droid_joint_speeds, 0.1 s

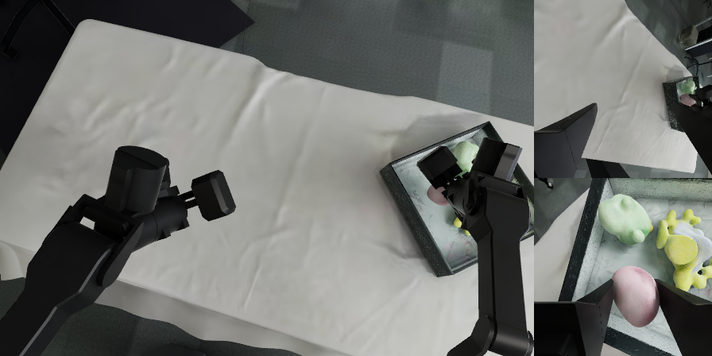R joints -5 145 126 -44 3 34, 596 -308 89, 46 -9 -88, -58 -78 -22, 41. L joints -11 91 78 -39 10 -44, 411 141 246, 56 -28 -78, 34 -78 52, 86. Camera 269 -3 844, 32 8 -94, 25 -97 0

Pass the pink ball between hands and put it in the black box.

[-0.01, 0.07, -0.24, 0.31, -0.01, -0.01, 1.00, 0.00, 0.00, 0.00, 0.00, 0.00, 0.00, 0.00]
